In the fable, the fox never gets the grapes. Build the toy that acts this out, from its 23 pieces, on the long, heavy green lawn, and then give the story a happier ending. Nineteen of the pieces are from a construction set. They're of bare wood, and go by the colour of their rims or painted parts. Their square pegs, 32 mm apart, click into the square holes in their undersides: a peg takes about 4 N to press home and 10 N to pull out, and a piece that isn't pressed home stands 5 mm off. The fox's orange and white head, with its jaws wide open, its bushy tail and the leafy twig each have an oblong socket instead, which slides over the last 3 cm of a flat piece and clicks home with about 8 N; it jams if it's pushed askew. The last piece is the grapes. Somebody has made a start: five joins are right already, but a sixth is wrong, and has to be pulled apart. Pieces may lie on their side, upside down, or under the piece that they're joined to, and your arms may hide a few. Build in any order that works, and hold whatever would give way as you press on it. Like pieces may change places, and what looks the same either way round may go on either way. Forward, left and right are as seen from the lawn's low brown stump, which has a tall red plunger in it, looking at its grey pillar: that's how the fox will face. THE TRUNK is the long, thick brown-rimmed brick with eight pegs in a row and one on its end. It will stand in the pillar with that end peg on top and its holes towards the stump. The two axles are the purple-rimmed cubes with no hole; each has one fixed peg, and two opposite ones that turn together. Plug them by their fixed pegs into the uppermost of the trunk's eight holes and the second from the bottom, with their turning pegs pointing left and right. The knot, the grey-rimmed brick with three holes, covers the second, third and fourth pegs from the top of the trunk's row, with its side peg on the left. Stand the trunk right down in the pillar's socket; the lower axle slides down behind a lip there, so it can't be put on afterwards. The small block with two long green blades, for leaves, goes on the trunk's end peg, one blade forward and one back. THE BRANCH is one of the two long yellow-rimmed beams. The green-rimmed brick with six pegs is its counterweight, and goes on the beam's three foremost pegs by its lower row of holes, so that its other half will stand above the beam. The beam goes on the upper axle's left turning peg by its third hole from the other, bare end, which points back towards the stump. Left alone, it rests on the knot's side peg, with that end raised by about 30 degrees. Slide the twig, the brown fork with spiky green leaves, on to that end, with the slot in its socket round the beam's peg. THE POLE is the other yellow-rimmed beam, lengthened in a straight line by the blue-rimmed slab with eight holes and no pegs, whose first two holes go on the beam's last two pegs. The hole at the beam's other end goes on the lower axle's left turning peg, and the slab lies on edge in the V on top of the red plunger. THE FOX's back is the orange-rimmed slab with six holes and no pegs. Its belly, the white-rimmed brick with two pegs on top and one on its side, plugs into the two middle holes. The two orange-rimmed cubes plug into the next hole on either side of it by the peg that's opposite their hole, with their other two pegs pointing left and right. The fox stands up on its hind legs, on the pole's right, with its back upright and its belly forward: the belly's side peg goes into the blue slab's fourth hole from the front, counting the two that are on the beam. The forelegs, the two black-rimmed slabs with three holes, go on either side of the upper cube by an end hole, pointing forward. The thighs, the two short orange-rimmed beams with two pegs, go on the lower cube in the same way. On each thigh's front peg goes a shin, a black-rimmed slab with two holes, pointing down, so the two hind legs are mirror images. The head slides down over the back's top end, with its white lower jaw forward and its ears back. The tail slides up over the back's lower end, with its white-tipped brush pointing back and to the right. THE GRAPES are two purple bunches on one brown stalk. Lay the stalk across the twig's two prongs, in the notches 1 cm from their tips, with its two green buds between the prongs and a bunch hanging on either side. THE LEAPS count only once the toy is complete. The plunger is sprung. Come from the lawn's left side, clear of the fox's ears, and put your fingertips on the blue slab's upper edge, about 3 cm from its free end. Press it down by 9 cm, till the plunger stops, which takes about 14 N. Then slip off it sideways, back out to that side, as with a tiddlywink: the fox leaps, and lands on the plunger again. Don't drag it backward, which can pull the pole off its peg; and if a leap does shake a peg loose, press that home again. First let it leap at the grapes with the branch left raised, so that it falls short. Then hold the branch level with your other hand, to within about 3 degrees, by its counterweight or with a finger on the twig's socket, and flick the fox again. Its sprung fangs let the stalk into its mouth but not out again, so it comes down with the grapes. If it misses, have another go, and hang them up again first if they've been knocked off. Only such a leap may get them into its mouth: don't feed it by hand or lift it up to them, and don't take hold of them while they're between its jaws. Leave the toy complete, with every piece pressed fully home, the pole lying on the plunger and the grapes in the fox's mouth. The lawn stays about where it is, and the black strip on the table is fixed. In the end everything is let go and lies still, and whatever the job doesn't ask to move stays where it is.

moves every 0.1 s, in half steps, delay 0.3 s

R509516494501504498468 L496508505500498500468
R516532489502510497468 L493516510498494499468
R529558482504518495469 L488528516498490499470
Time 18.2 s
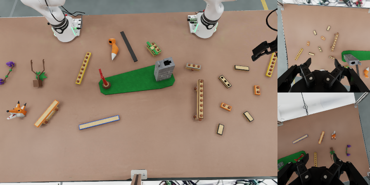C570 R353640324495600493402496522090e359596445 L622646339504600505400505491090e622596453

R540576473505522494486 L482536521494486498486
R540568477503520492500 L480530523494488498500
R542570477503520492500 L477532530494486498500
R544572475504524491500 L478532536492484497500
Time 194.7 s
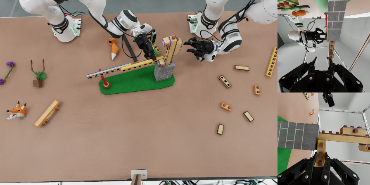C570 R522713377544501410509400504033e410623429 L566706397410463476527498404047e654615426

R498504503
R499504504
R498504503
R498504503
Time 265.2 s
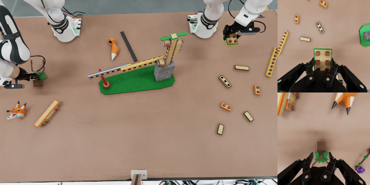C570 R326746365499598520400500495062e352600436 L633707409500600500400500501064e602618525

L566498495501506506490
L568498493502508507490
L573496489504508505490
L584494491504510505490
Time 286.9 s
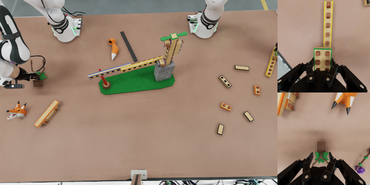C570 R326746365499598520400500495062e352600436 L746757418500600501413499550064e661611439

L503500500500500500509
hold
hold
hold
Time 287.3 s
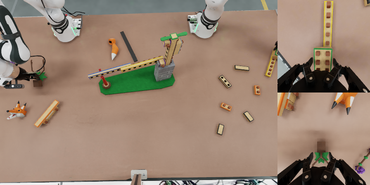C570 R326746365499598520400500495062e352600436 L746757418500600501413499550079e661611439

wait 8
L498484499
L497466498
L481448478495500504500
L461432461488500509500
L440438443482498514479
L425450429475498516479
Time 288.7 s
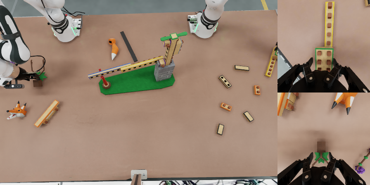C570 R326746365499598520400500495062e352600436 L747755417501600500413500550079e660611439

L421468429475498516480
L431482451480500513500
L439494465483500512500
L446498472484500511500
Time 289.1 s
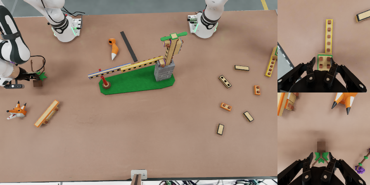C570 R326746365499598520400500495062e352600436 L742748408496600492413500550060e657608442

L449498475487500510500
L452498477488500509500
L459496482491500508500
L466500489492500507500
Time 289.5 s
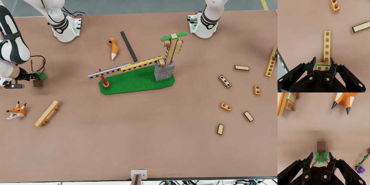C570 R326746365499598520400500495062e352600436 L736749400491598484413501550058e656607443

L471504496494500505500
L473508500495500506500
L474512501
L478514499
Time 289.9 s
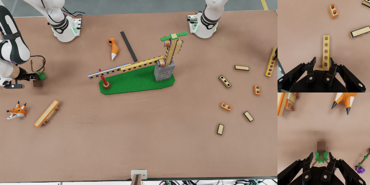C570 R326746365499598520400500495062e352600436 L732750397489597480413501550058e656607442

L480514500
L484510501
L488506503
L491504506
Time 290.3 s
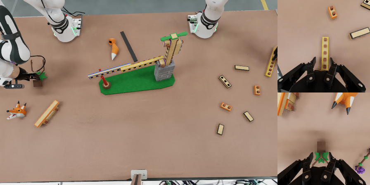C570 R326746365499598520400500495062e352600436 L731751396488597479413500550058e656607442

L492502504
L492502504
L492502504
L492502504
L492502504
L492502504
L492500504
L493500502
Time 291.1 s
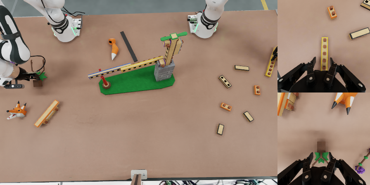C570 R326746365499598520400500495062e352600436 L730752396487597479413499550058e657608442

L494498501
L497496500
L497496500
L497496500
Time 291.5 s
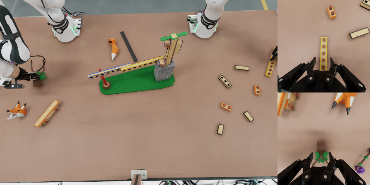C570 R326746365499598520400500495062e352600436 L729753396487597479413499550058e657608442

L497496500
L497496500
L500496500
L500496500
L500496500
L500496500
L497504498
L496512495
L495522494498498499500
L498530493
L498532496
L502532497
L502530497
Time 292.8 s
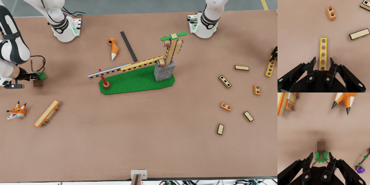C570 R326746365499598520400500495062e352600436 L728754395487597478413499549058e657608441

L504526495
L506522495
L506520495
L508522493
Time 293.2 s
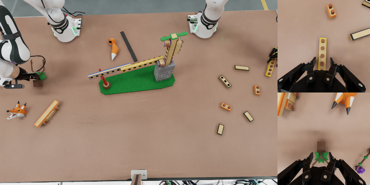C570 R326746365499598520400500495062e352600436 L727757395487597478413499549058e658609440

L509518494
L509514494
L511510496
L512508494
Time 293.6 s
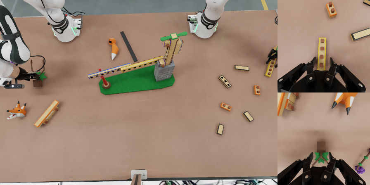C570 R326746365499598520400500495062e352600436 L726759394487597478413499549058e659610439

L512508494
L512508494
L512508494
L512508494
L511506496
L509506494
L505504496
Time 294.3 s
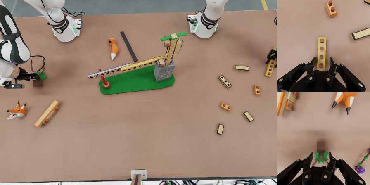C570 R326746365499598520400500495062e352600436 L726760394487597478413499549058e660611439

L504502498
hold
hold
hold
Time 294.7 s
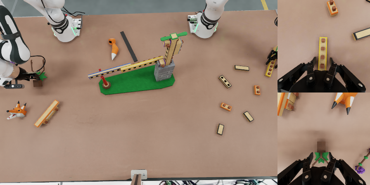C570 R326746365499598520400500495062e352600436 L727761394487597478413499549058e660611438

L501498498500500500460
L501498498500500500460
L501498498500500500460
L500500500500500500460
L500500500500500500469
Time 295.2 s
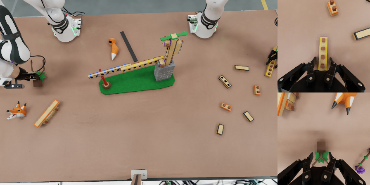C570 R326746365499598520400500495062e352600436 L728761394487597478413500549048e660612438

L500500500500500500469
L500500500500500500469
hold
hold
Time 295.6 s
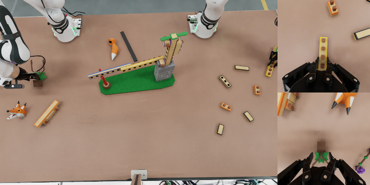C570 R326746365499598520400500495062e352600436 L728761394487597478413500549031e660612438

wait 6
R500510503
R499520504502500501500
R500532507
R498540506
R498542503
R496542502
R496538499
R496534499
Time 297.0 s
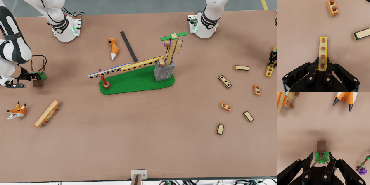C570 R326748366499598520400500495062e352600435 L728761394487597478413500549031e660612438

R494532498
R493530500
R494530501
R494528501
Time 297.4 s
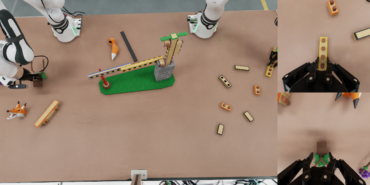C570 R326752367499598520400500494062e351601433 L728761394487597478413500549031e660612438

R494522498
R494518498
R494514495
R494512495
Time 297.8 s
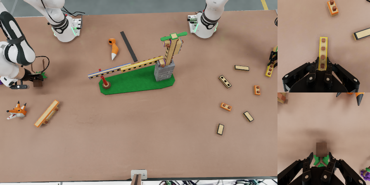C570 R326755367499598520400500494062e351602431 L728761394487597478413500549031e660612438

R494512495
R494512495
R494512495
R495510496
R495508496
R496504495
R495502494
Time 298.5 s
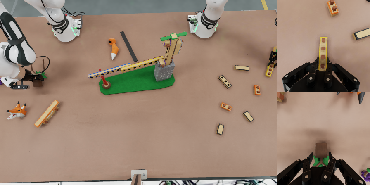C570 R326756368499598520400500495062e350602430 L728761394487597478413500549031e660612438

R495500494
R495500494
R495500496
R497500498
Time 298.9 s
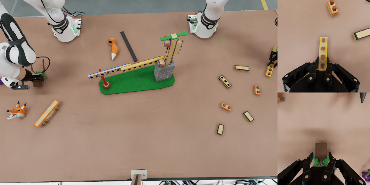C570 R326757368499598520400500495062e350603430 L728761394487597478413500549031e660612438

R497500498
hold
R497500498
hold
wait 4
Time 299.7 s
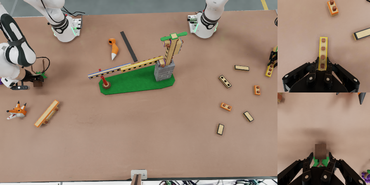C570 R326757367499598520400500495062e350603429 L728761394487597478413500549031e660612438

R500498503502500501460
R500498503502500501460
R502498501502500501460
R502498501500500500460
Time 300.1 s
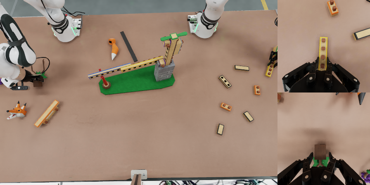C570 R326757367498598520400499495061e350603429 L728761394487597478413500549031e660612438

R502498501500500500464
R503498502501500498464
R503498502501500498464
hold
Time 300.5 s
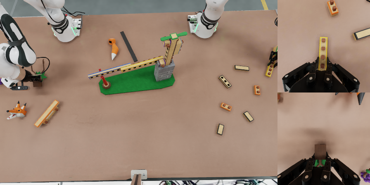C570 R325757367498598520400499495036e350603429 L728761394487597478413500549031e660612438

hold
hold
hold
hold
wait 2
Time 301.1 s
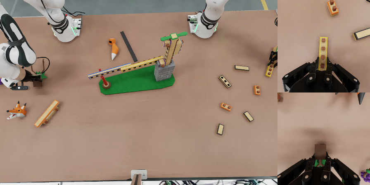C570 R325757367498598521400499495036e350603429 L728761394487597478413500549031e660612438

hold
L501476506
L504454511
L494428521
L482404531500498500490
L449404539503496500490
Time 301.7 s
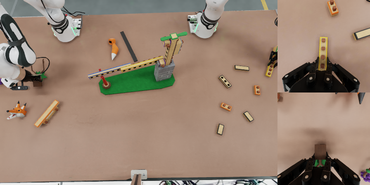C570 R325757367498598521400499495036e350603429 L728761394487597478413500549031e660611438

L415412547503494500490
L406432542504494501490
L396440525504492498490
L400442508504490495490
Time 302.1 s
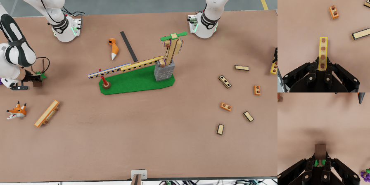C570 R325757367498598521400499495036e350603429 L730752396490597476412503548031e656607443

L405444497504488495490
L408442479502488494490
L416442465500488493490
L419442455499486492490
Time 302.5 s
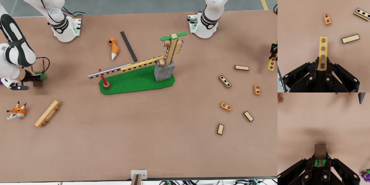C570 R326757367498598521400499495036e350603429 L718744397491597476410503544031e646600451

L435454467499490494490
L441456461499490494490
L448458456499490494490
L447454443499490494490
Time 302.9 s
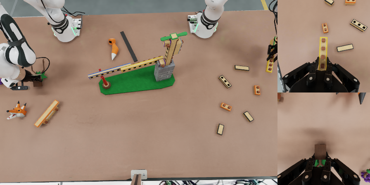C570 R326757367498598521400499495036e350603429 L708737390495596474408506538031e639597457

L455462454499492494490
L454462451498492496490
L457460448498490496490
L454456438498490496490
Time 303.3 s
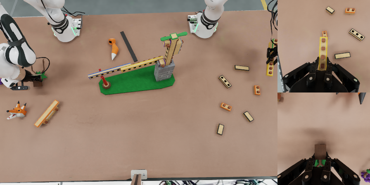C570 R326757367498598521400499495036e350603429 L702732381498596472406507534031e634596460

L463460450498492496490
L462458444498492496490
L461456441495492496490
L456454432495490496490
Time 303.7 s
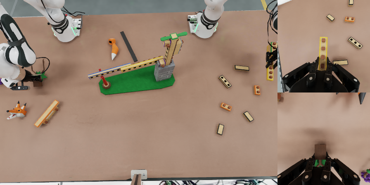C570 R326757367498598521400499495036e350603429 L697729373499596470405509530031e632596460

L462460447497492498490
L457460448497492498490
L455458447497492498490
L448454439495492496490
